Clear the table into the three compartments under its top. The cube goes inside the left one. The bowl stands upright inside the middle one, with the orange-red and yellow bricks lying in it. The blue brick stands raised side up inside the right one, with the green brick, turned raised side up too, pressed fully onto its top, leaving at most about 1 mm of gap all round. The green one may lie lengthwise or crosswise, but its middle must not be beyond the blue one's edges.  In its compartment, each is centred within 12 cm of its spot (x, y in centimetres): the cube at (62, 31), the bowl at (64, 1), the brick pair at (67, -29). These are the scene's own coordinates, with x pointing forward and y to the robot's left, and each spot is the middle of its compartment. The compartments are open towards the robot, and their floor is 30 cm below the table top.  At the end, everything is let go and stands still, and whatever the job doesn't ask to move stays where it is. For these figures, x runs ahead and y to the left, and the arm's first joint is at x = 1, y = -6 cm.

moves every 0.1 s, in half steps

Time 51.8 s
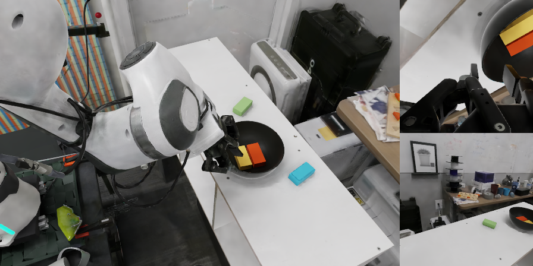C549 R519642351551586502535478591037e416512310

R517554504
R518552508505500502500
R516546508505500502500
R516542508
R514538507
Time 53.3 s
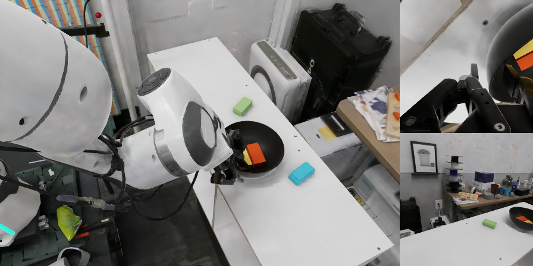C549 R524653351551586503535476591037e426523300

R499510503
R501508502
R500504500
hold
hold
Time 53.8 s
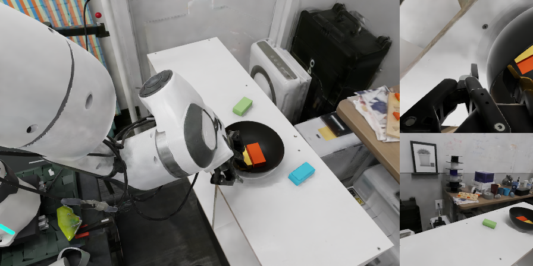C549 R524655352550586503535476590037e427524299

hold
hold
R500498500500500500463
R500498500500500500463
R500498500500500500465
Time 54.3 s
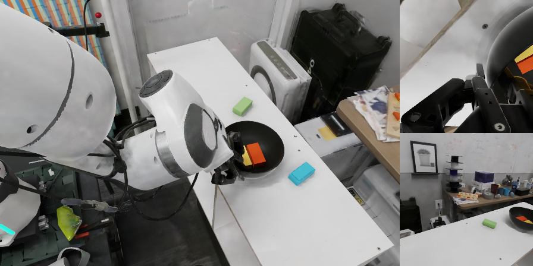C549 R524655352550586503535476590020e427524299

R500498500500500500475
R500498500500500500485
R500498500500500500494
R500498500500500500494
R500498500500500500494
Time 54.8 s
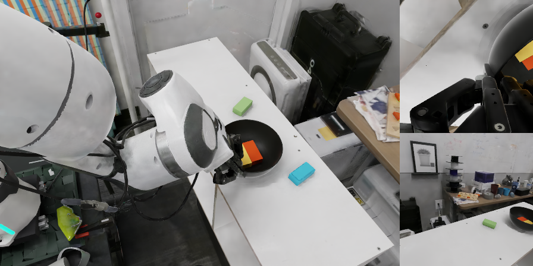C549 R524655352550586503536476590006e427523299

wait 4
R490466502
R480432504500504500494
R451424507499516498494
R421426502497528497494
R416450495495528498494
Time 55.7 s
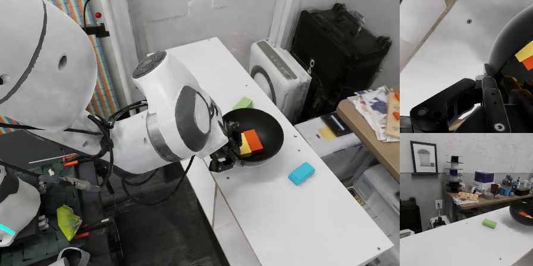C549 R521646355551586502541473587006e421517305

R400472489496538500494
R395486487495546498494
R416492485497538499494
R413496484496542495494
R410498481496548495494
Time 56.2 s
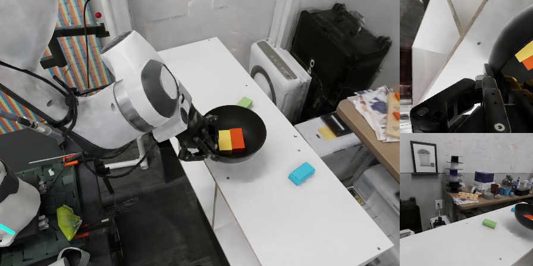C549 R506645357551586491559473576006e410507322

R430498481496538495494
R421500482493542494494
R415500483494546492494
R433500484495536493494
R426500487494538490494
